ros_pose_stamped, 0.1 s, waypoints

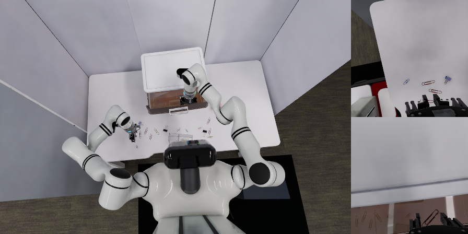R 405 -44 219, 0 0 -100, -3 -100 0, 48. L 282 263 138, 0 0 -100, 99 -14 0, 19. Camera -20 41 1324, 31 -1 -95, -7 -100 -1
right_pose: {position: {x: 0.4050, y: -0.0445, z: 0.2194}, orientation: {x: 1.000, y: -0.017, z: 0.001, w: 0.001}}
right_gripper: {position: 0.0481}
left_pose: {position: {x: 0.2823, y: 0.2630, z: 0.1380}, orientation: {x: 0.756, y: 0.654, z: 0.002, w: 0.001}}
left_gripper: {position: 0.0186}

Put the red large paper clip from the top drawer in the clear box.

right_pose: {position: {x: 0.4054, y: -0.0449, z: 0.2188}, orientation: {x: 1.000, y: -0.018, z: 0.002, w: 0.001}}
right_gripper: {position: 0.0473}
left_pose: {position: {x: 0.2826, y: 0.2634, z: 0.1381}, orientation: {x: 0.760, y: 0.650, z: 0.000, w: 0.003}}
left_gripper: {position: 0.0202}
